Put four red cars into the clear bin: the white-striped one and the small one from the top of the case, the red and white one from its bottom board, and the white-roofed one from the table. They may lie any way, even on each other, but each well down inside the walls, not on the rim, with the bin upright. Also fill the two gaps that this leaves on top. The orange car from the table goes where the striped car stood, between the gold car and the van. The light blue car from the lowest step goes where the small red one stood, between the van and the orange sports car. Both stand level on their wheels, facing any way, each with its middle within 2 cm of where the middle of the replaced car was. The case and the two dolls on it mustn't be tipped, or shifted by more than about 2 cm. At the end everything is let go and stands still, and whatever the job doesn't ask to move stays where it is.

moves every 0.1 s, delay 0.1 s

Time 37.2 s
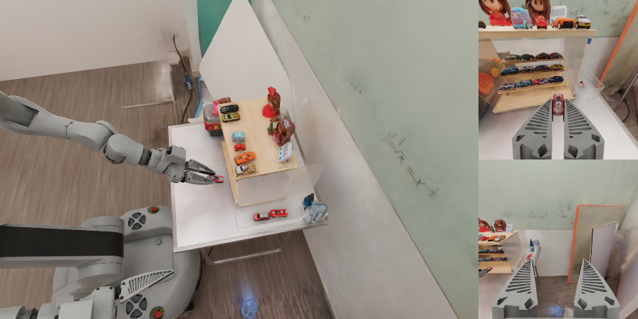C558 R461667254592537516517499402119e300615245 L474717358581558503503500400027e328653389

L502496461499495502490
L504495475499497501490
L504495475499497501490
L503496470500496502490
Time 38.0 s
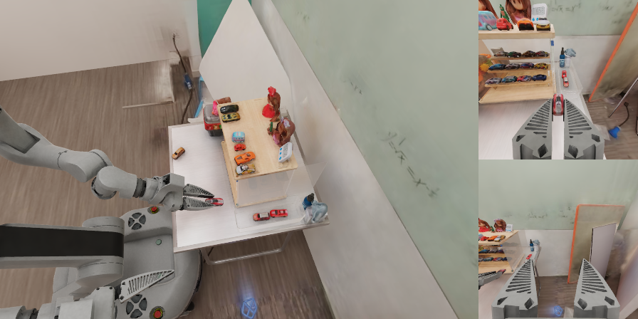C558 R461667254592537516517499402119e300615245 L475715333577563510514500401027e337661366

L510496463499495504490
L508496475499496503490e513501462
L520496487499497504490e523500465
L530498491498497507490
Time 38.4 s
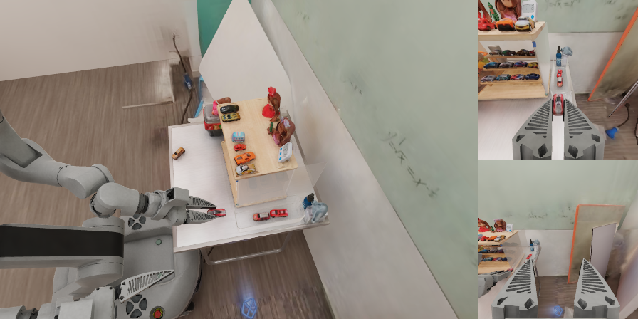C558 R461667254592537516517499402119e300615245 L478715323573567514519500402027e346662353

L539495493498497508490
L527494493498499505490
L526494499498499504490
L531498507498499506490
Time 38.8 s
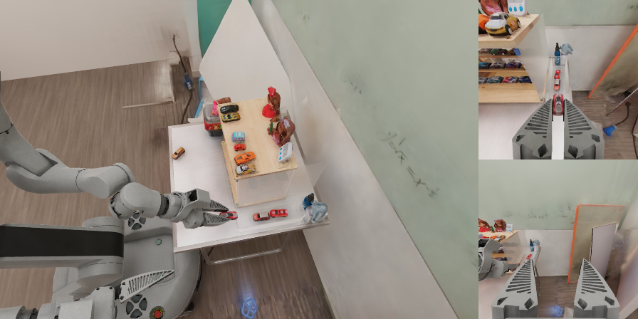C558 R461667254592537516517499402119e300615245 L489715323565574515522500402027e362660344

L538495507498499507490
L529494503499500504490
L524505501499500503490
L523520504499500504490
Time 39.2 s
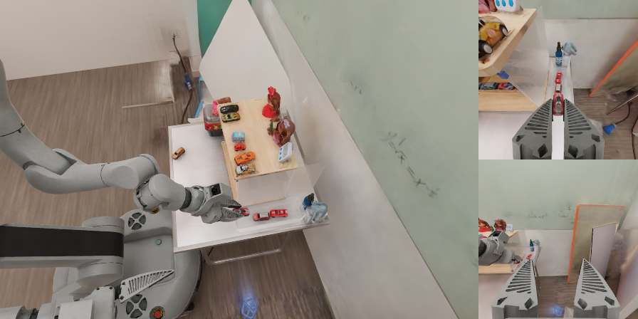C558 R461667254592537516517499402119e300615245 L500716326559579514523501403027e375657343

L522519504e527493516
L515521502e516498518
L508530507
L503522503
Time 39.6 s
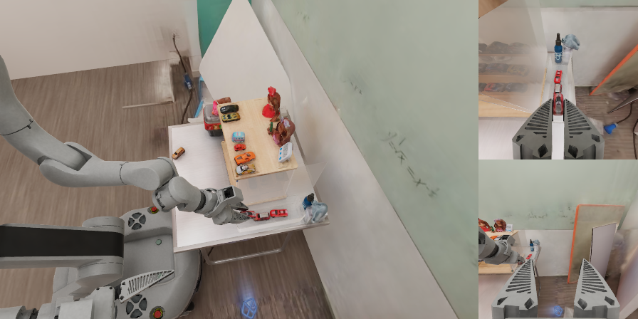C558 R461667254592537516517499402119e300615245 L505727327557581514522500403027e382656348

L502517502
L503519501
L502514502
L502503501e504499506
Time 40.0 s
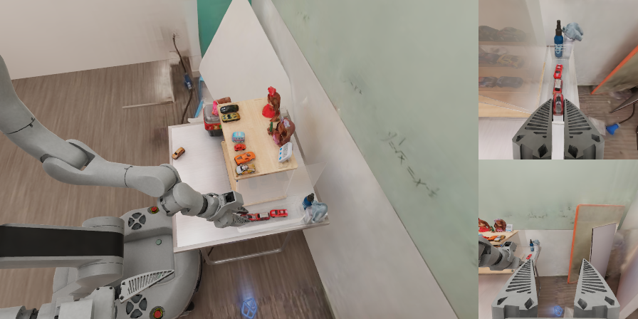C558 R461667254592537516517499402119e300615245 L505734327557581513523500403027e382656350

L503498500500499500514e504499505
L503499503500499500506
L503498501
L502499501
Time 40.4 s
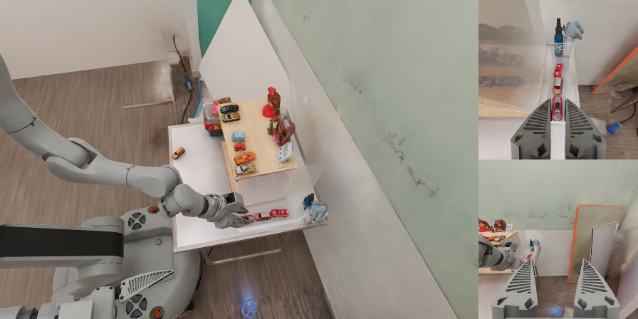C558 R461667254592537516517499402119e300615245 L506734326557581513523500403033e383656351

L501499502
hold
hold
L499487500
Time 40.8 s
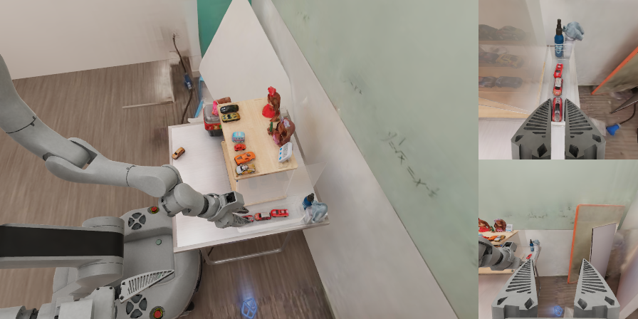C558 R461667254592537516517499402119e300615245 L506734327557581514523500403032e383656351

L499473500
L491459495
L484451493
L488470493
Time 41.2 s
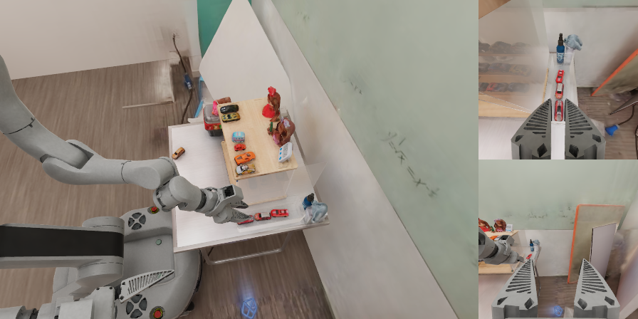C558 R461667254592537516517499402119e300615245 L504718327557581515524501403032e382656349

L495491495
L497501498
L498501498
L498501498
L498501498
L498501499
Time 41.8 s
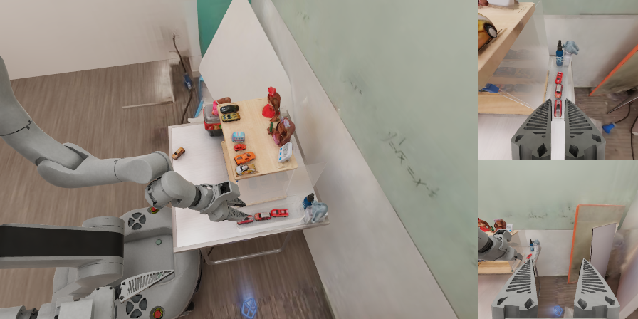C558 R461667254592537516517499402119e300615245 L503716326557581514523500403032e381656346

hold
hold
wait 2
L486499496502501492500
L472499492503503485500
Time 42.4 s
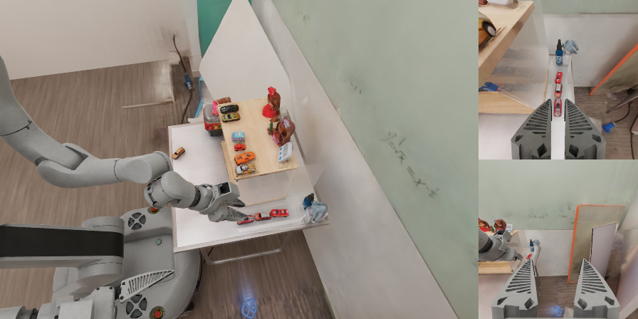C558 R461667254592537516517499402119e300615245 L501714325561578514522500402032e376657348

L474505497502502489500
L472508505503500490515
L469502504504499487515e443507513
L467505503503499489508e446504509
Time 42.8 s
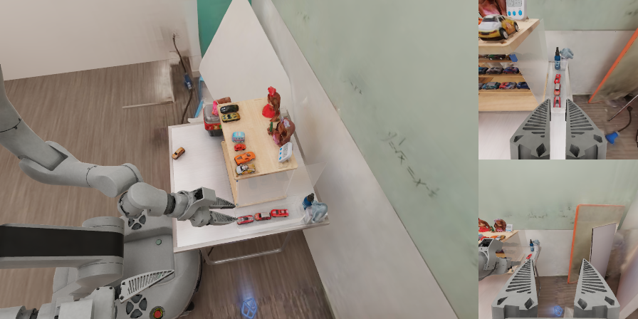C558 R461667254592537516517499402119e300615245 L491715325574565516521501402045e358662354

L469508510501497493500
L472507519501495495500
L471507523502495495500
L480504515502496497500e471496497
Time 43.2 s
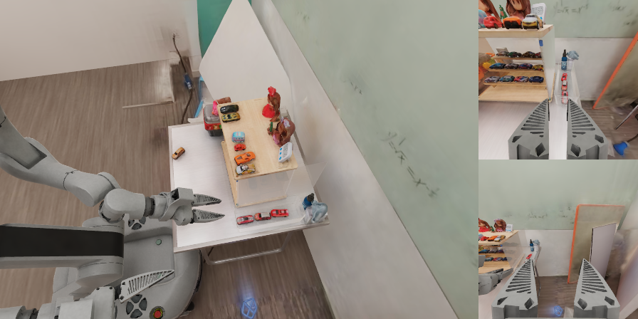C558 R461667254592537516517499402119e300615245 L479717331578558522526501404046e341662356

L481505517501496498500e473495492
L479505522500494498500
L475506527500493498500
L483504519500495499500
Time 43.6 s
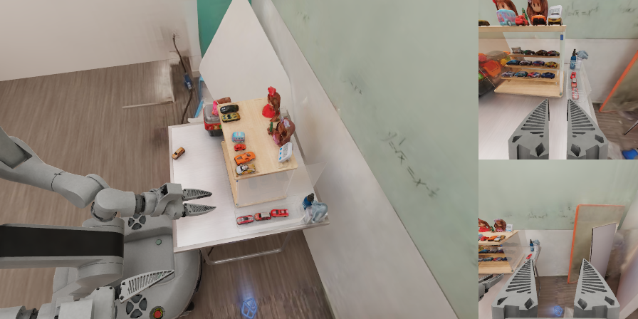C558 R461667254592537516517499402119e300615245 L471720340578556528534501406046e331660356

L484504520501495499500e482494494
L481504525501493498500e478493492
L476506526500492498500
L483505517500495499500
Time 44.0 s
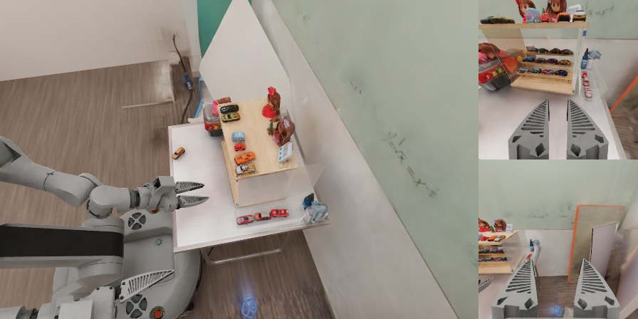C558 R461667254592537516517499402119e300615245 L464722349576555536542501409046e324658355

L483505519501495499500
L480505525501494498500
L476506528501493498500e479490493
L482505518501495499500e484492489
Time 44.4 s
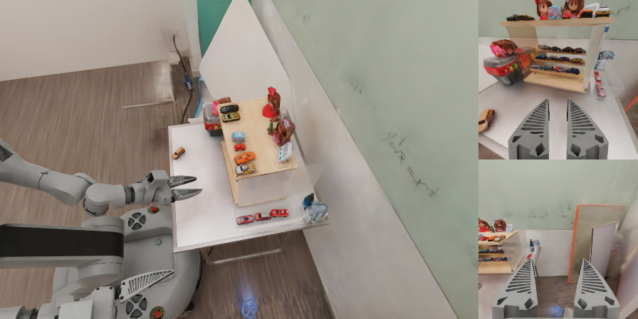C558 R461667254592537516517499402119e300615245 L456724359573553543549502413046e318656355

L482505516500495499500
L480505523501494498500
L477506527501493498500
L483505518500495499500
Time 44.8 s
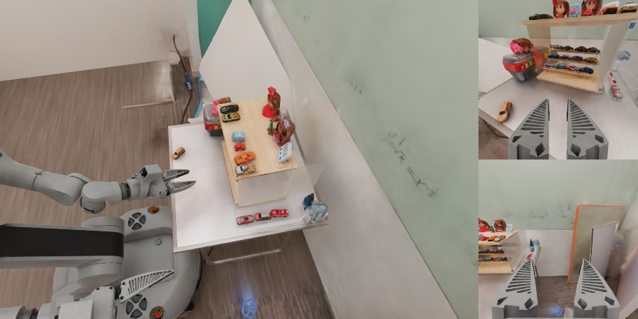C558 R461667254592537516517499402119e300615245 L448726368570552549556502417046e312653353

L483504518500495499500e490494492
L480505524501494499500e489493492
L476507526501493498500
L484504517501495498500
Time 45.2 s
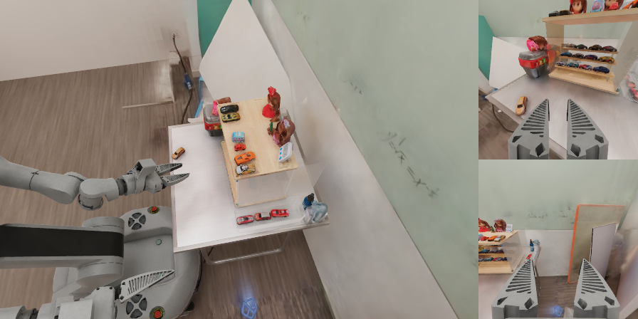C558 R461667254592537516517499402119e300615245 L440729377566550555563502422046e308651351

L484504517500495499500
L480505524500494499500
L478505526501493498500
L484504518501495498500
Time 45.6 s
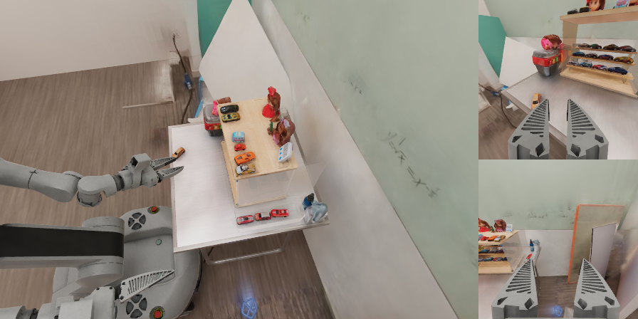C558 R461667254592537516517499402119e300615245 L433731386563549561569501428046e306649352

L487503515501496499500
L488503515500496499500
L488503513500496499500
L491502510500497499500
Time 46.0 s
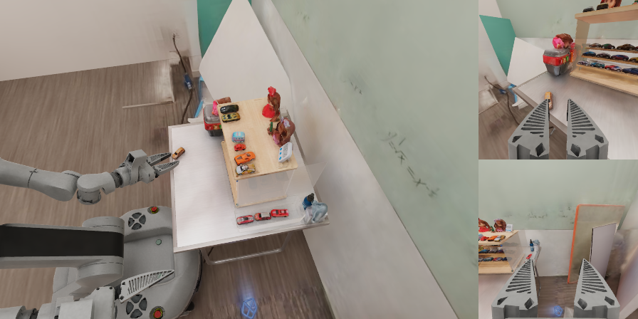C558 R461667254592537516517499402119e300615245 L428732392559548564573501432046e305648352

L493501508500497499500
L494500507
L495500506501498499500
L496500505
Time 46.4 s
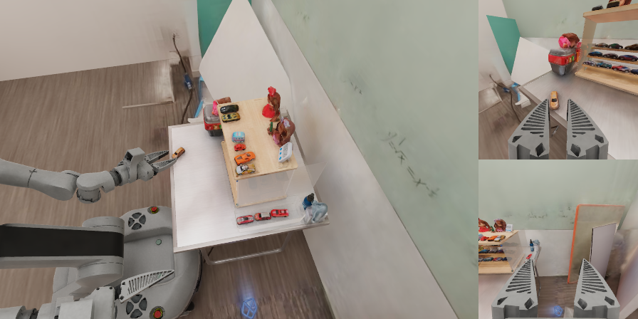C558 R461667254592537516517499402119e300615245 L425733395557548566575501434046e304648352

L497500505
L498499505500499499500
L498500504
L499499503
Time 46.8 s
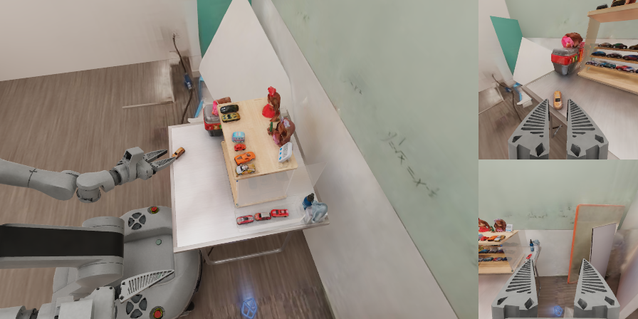C558 R461667254592537516517499402119e300615245 L423734397557548567576501435046e304648352

L500499502
hold
L501498500
L501498500
L501498500
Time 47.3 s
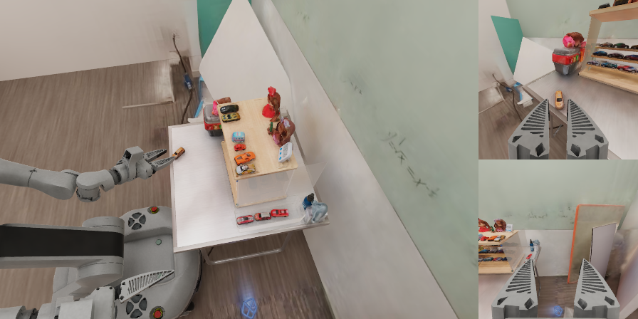C558 R461667254592537516517499402119e300615245 L423734397557548567576501435046e304648352

hold
hold
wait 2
L505507504500498500500
L510513508500496500500
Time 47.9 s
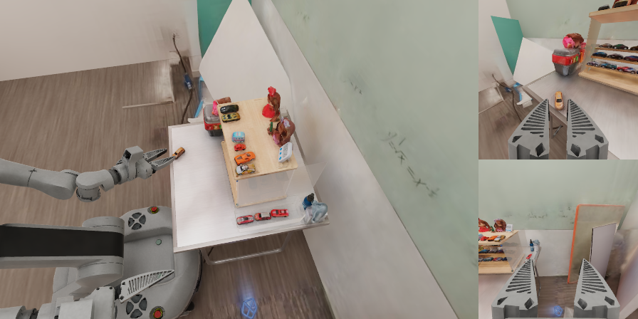C558 R461667254592537516517499402119e300615245 L424735398556547568576501436046e305649352

L512515512500497499500
L513515513
L508508508
L505501503
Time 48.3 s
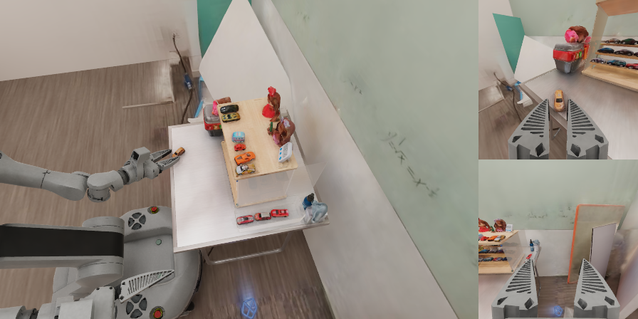C558 R461667254592537516517499402119e300615245 L427740402555547569578500438046e310652353

L502500501500499500466
L501500501500499500466
L500500500500500500484
L500500500500500500488
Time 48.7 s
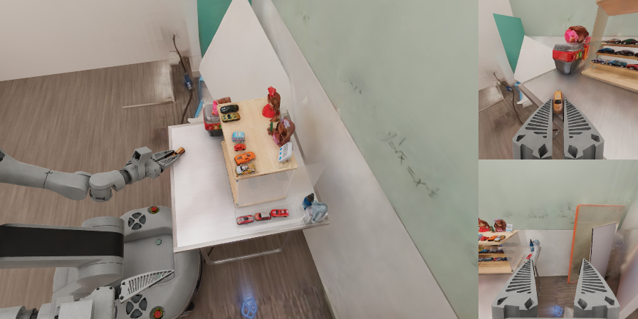C558 R461667254592537516517499402119e300615245 L428740402555547569578500438025e311652353

L500500500500500500488
L500500500500500500488
L500492500
L500484500
L501474500
L503466499
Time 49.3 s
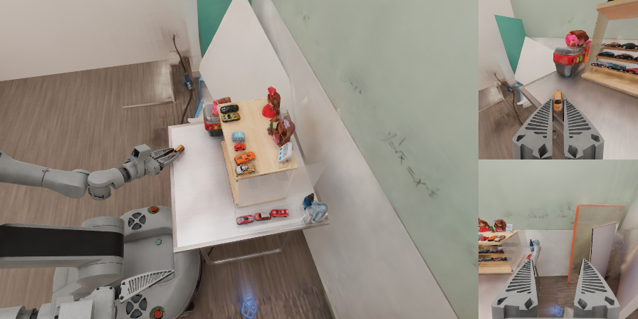C558 R461667254592537516517499402119e300615245 L428734403555547569579499438025e309651352

L502478499
L500494498
L499501498
hold
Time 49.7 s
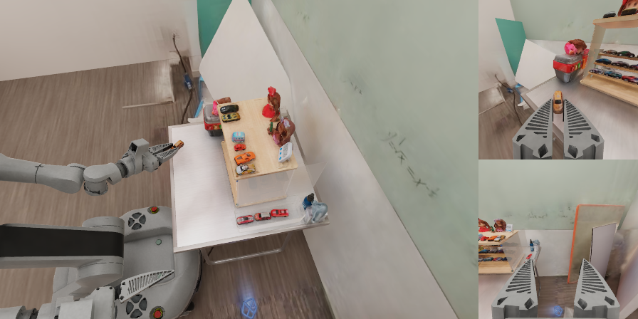C558 R461667254592537516517499402119e300615245 L429728403555547569579500438025e306649352

hold
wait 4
L513481496500504500490
L525461492500509500490
L531451491500511500490
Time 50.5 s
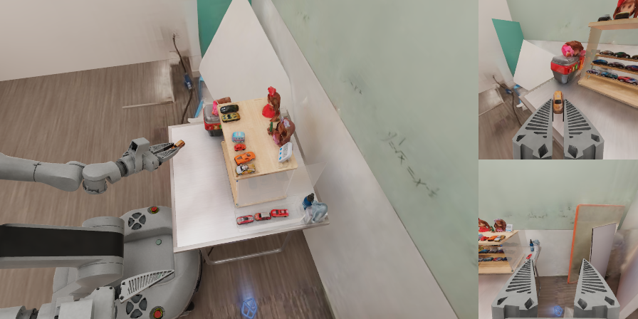C558 R461667254592537516517499402119e300615245 L434721401559547566575500434025e305649353

L530452490500511500490e494496505
L531453490500511500490e498499505
L530453491500511500490
L531451492501511499490
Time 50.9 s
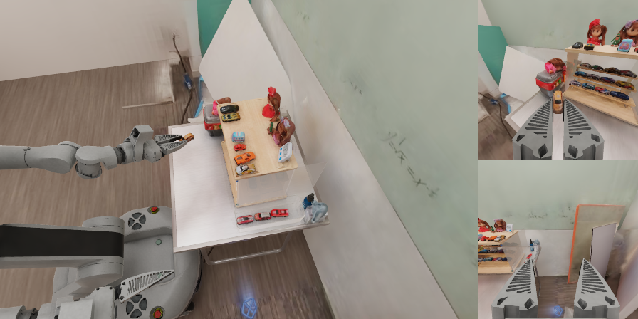C558 R461667254592537516517499402119e300615245 L446702396568548556563501423025e304648357

L532450491500511499490
L533450492500511499490
L533449492500511499490
L536452492500512499490
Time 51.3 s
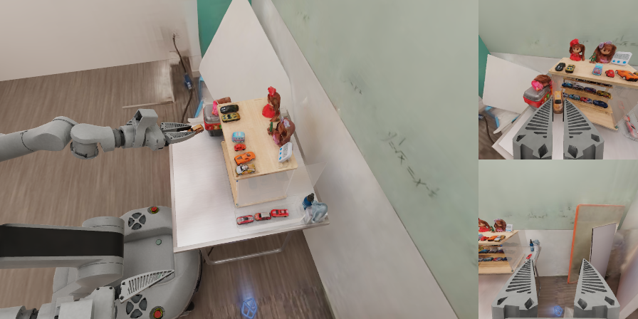C558 R461667254592537516517499402119e300615245 L458683393576548545551501414025e311652362

L540453492500512499490
L541464495500510499490e552521511
L540474497500508498490
L539481498500508498490
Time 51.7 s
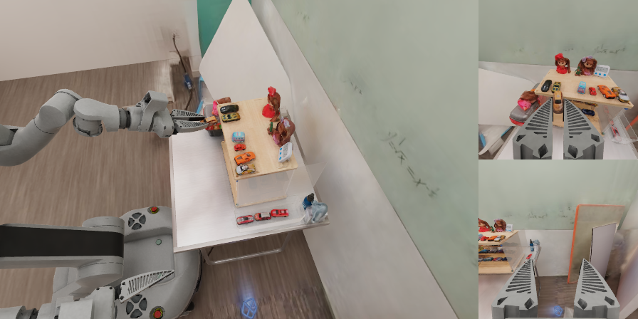C558 R461667254592537516517499402119e300615245 L472670390581547534538501407025e327659367

L525489499500505499490
L526493501500505500490
L533496500499506500490
L539494501500507499490
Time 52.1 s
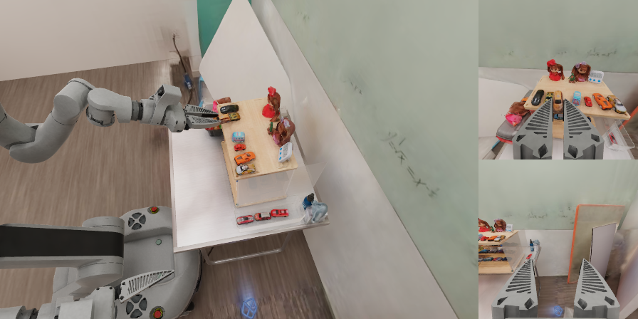C558 R461667254592537516517499402119e300615245 L484668390584547527530500405025e339661372

L526495500500505499490e522498520
L516511502
L513526503500502500490
L511524500
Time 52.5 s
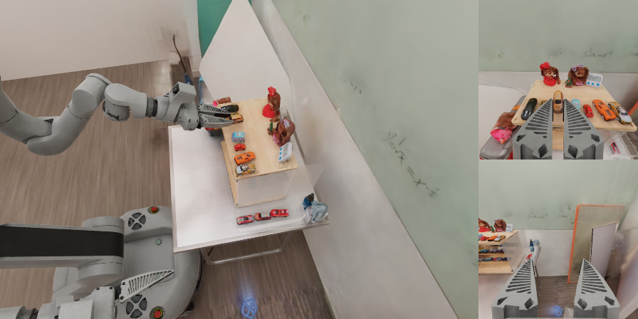C558 R461667254592537516517499402119e300615245 L492672390585547522525500403025e345660378

L505517501
L502513500e492497508
L501508500e494497507
L501502500
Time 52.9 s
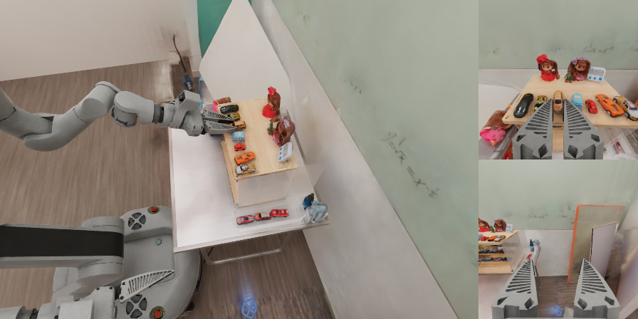C558 R461667254592537516517499402119e300615245 L493678390585547522524501403025e342659381

L501499499500500499514
L501499499500500499510
L501499500500500499508
hold
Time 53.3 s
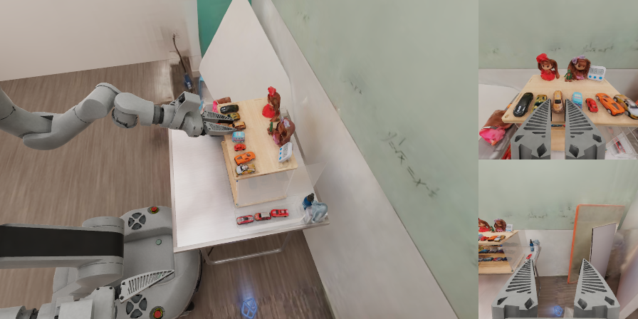C558 R461667254592537516517499402119e300615245 L493677390586547522524501403034e342659382

hold
hold
L492478497
L483456495
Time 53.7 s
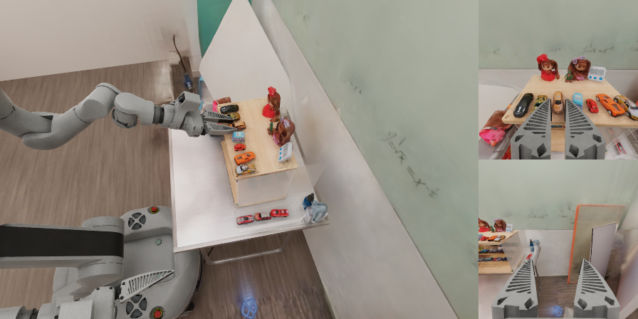C558 R461667254592537516517499402119e300615245 L492675390586547522524501403034e342659381

L488466497
L497487498
hold
hold
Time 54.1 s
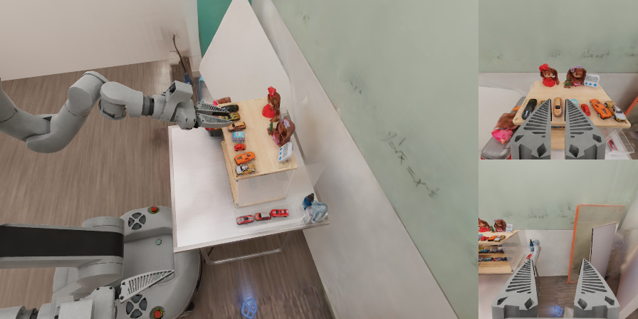C558 R461667254592537516517499402119e300615245 L489666389586546522524501403034e344660379

hold
L499502485500502501494
L498503470500503501494
L498503473
L498503478500502500500
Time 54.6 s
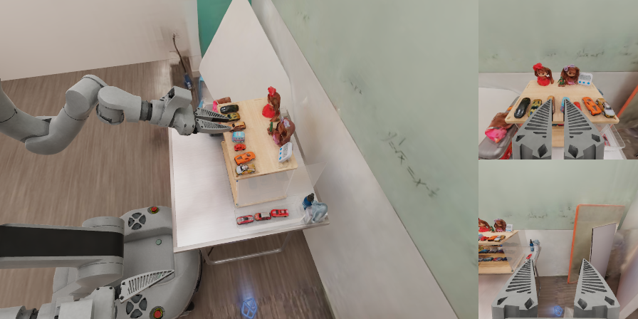C558 R461667254592537516517499402119e300615245 L489667381586547519521501402028e345660378

L499503477e497499501
L499501478500501499500
L500501485
L502505490500501500500
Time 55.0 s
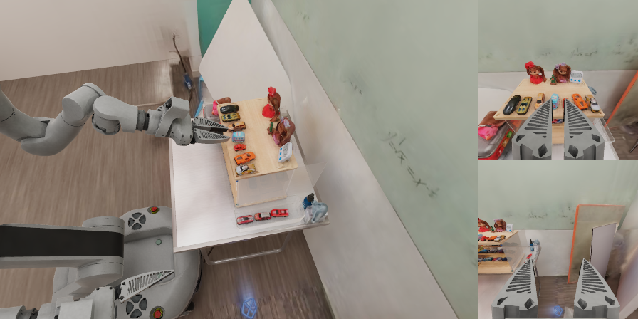C558 R461667254592537516517499402119e300615245 L488668372587547517519501402028e344661377

L504508494
L504509495500501500500
L504507496e499497512
L503505496e500496512
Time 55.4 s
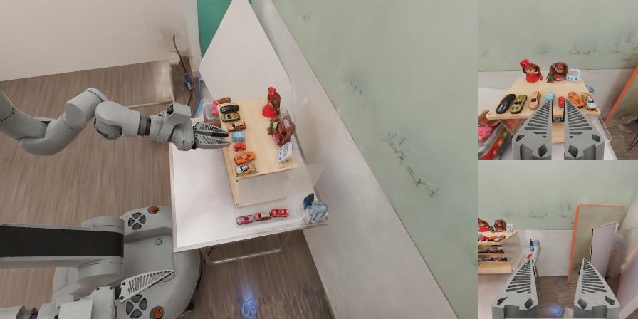C558 R461667254592537516517499402119e300615245 L489671370587547516518500402028e344660378

L503504498
L503504497500501500500
L503504497
L504503496
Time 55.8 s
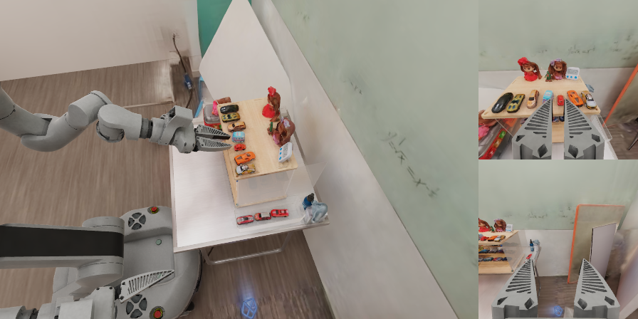C558 R461667254592537516517499402119e300615245 L490673369587547516518501402028e344660381

L503502496
L502500498e499498506
Le498498507
hold
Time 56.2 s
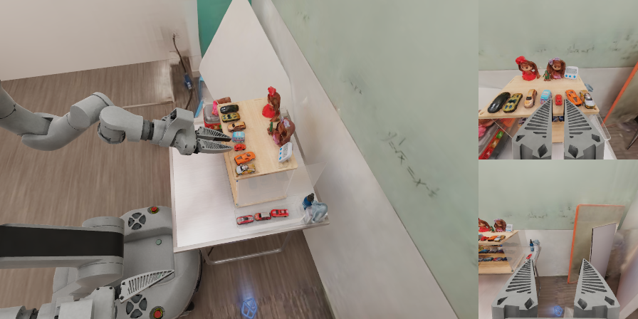C558 R461667254592537516517499402119e300615245 L491674368587547516518501402028e345659381

hold
hold
hold
hold
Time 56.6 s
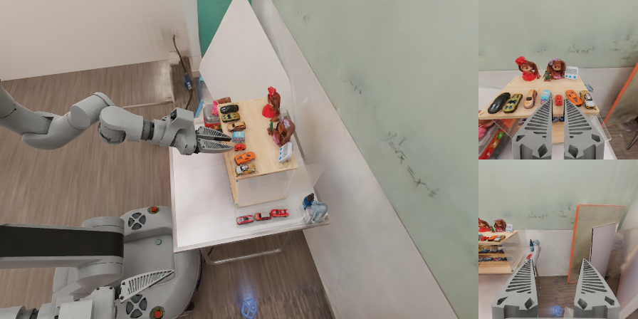C558 R461667254592537516517499402119e300615245 L491674368587547516518501402028e345659382

hold
L508504501
L515508502500498500500
L519510503
L519509504
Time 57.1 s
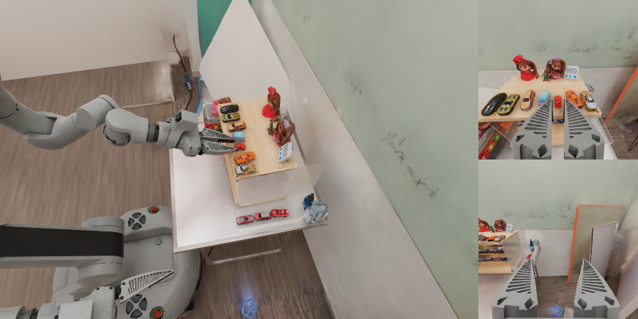C558 R461667254592537516517499402119e300615245 L495677368586548517519501402028e348659382

L512505504
L504501502
L501499501500500499479
L500499501500500499479
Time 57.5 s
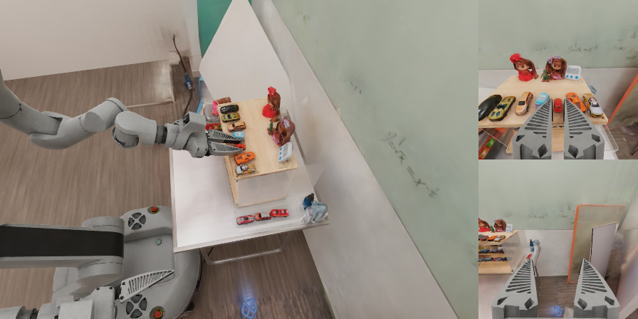C558 R461667254592537516517499402119e300615245 L499677369587547517519500402018e351659382

L499501501500500500490
L499501501500499500490
L500501501500500500490
L500493500
